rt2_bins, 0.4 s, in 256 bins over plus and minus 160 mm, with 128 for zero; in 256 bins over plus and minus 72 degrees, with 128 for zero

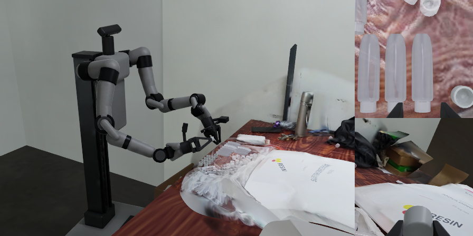R 563 -147 145, 86 43 27, 30 -87 39, 18. L 566 14 72, 52 -11 -85, -20 -98 0, 23. Camera 942 -1664 821, -31 89 -34, 94 33 0

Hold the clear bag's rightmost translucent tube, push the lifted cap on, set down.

0 130 124 130 125 127 126 246 131 126 118 129 128 128 190
